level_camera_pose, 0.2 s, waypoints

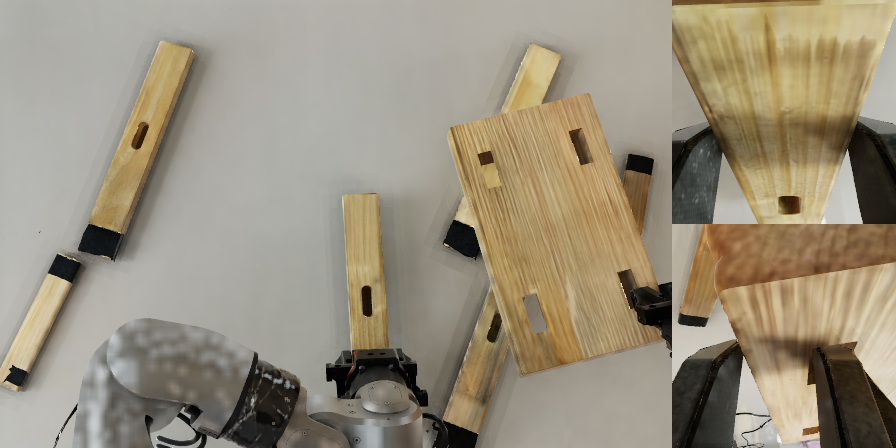R 270 823 179, -21 85 48, -97 -13 -20, 21. L 33 914 137, -3 89 45, -100 -1 -5, 35. Camera 948, 0 96 28, 100 0 0
R567706295479585548403487480021 L508728284497589545400499495035

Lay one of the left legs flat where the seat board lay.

R567706295479585548403488480000 L508732284497589545400499495000
